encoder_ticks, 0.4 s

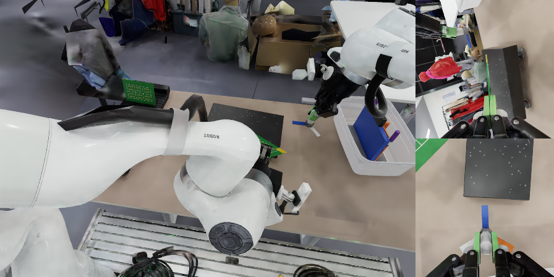R joints 11 -2 4 -114 22 116 -82, 535 -191 217, -1 34 -94, 100 0 -1, 19. L joints -48 -17 -18 -142 82 138 -21, 333 -42 228, 86 -20 -47, -45 12 -88, 3. Camera -113 37 798, 64 11 -76, 17 -99 0
2173,2029,2095,756,2293,3368,1112,19,1501,1853,1848,430,2978,3620,1808,3

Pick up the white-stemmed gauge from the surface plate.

2173,2029,2095,756,2293,3367,1112,0,1590,1884,1924,394,3286,3687,1606,0
